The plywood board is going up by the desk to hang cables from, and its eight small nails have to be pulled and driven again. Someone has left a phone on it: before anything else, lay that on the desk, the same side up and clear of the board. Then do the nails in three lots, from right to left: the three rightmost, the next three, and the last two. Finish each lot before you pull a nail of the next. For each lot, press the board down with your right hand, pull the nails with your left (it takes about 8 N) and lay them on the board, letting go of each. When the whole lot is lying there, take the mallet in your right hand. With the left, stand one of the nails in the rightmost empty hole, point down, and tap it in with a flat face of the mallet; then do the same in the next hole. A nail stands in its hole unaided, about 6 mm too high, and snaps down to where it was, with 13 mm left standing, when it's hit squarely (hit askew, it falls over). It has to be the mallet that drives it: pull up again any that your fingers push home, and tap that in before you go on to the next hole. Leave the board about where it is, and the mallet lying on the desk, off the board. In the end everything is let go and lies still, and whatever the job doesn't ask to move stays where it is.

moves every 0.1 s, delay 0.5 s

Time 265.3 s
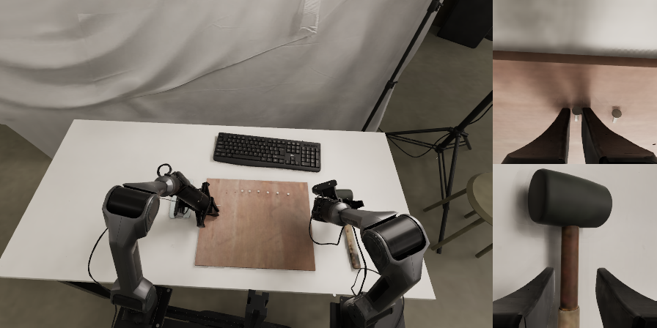C556 R590723354551577537584445499032 L475737354550587496503503600016

R509517507 L499496502
R510521509 L499495502
R508516507 L499494502
R506514505 L499493502
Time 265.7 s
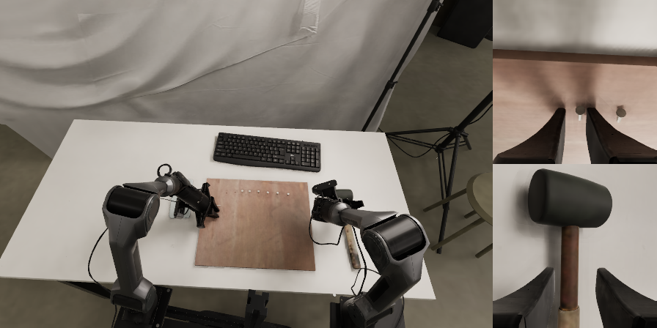C556 R590723354551577537584445499032 L475737354550587496504503600016

R505513504 L499491502
R505513503 L499490502
R505512502 L499489503
R503508501 L500489503
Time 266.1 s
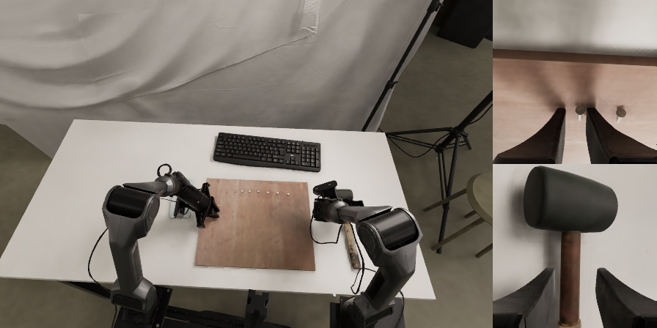C556 R594728356552577538583444500032 L475737354550587496503503600016

R502506500 L498489505
R502506500 L495490507
R502506500 L494490508
R502506500 L493490509
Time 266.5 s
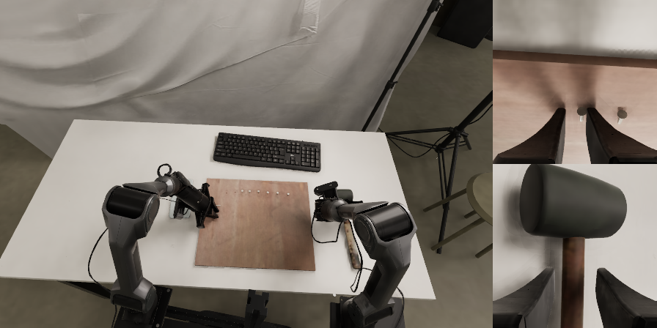C556 R595731357552577538583444500032 L474737353549587495503504600016

R501504499 L495490509503500499500
R501503499 L497490509503500499500
R501503499 L498490508503500499500
R501502499 L498490509503501499500
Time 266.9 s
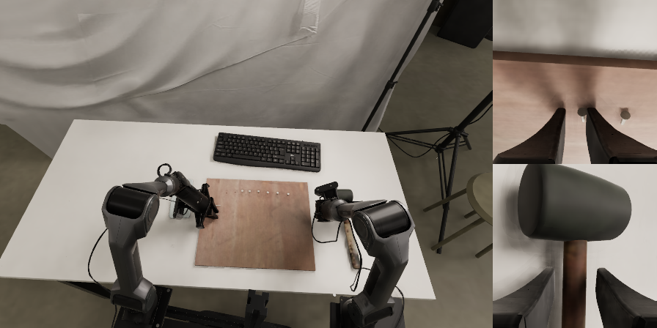C556 R596733358552577538583444500032 L473737353549587494503505600016

R500502498 L498490509503500499500
R500502499 L499490509504500499500
L499492508503500500500
L500493506
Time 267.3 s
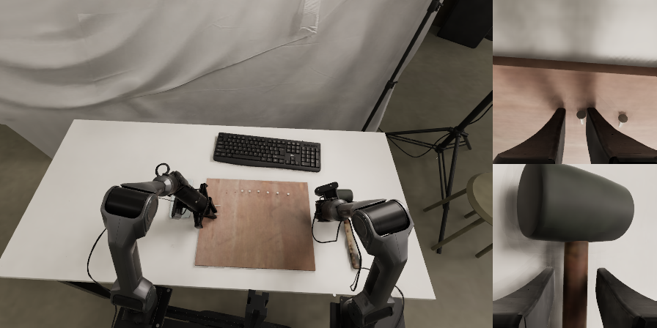C556 R596733358552577538583444500032 L473737353549587494503505600016

L500495504
L500497501
hold
hold
